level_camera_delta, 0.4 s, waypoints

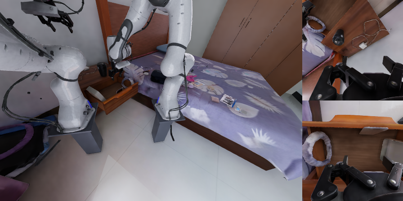R -267 478 822, -2 100 3, -52 1 -85, 89. L -547 141 753, -9 87 48, -97 2 -23, 88. Camera 538, 8 65 75, 99 -12 0

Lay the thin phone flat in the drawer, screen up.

R570542409503502508500
